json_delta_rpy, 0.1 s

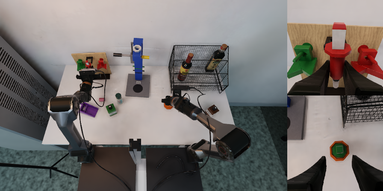R 286 -185 136, 50 0 -87, -5 -100 -2, 45. L 492 322 170, 99 5 -15, 6 -100 1, 19. Camera -110 0 965, 46 -2 -89, 0 -100 2

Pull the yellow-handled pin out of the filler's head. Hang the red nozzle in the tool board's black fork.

{"right": {"grip": 0.46}, "left": {"position": {"x": 2.6, "y": 1.2, "z": 0.4}, "grip": 0.05}}
